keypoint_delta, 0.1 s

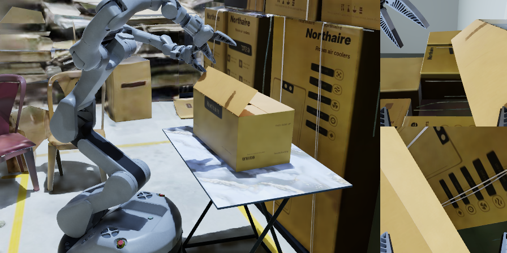R 158 319 1869, 73 63 27, 68 -67 -29, 119. L 80 403 2160, 60 3 -80, -3 100 2, 119. Camera 825, 0 34 94, 100 0 0

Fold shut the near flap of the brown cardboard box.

R500498501498503501503496499 L525520508503506502503497500
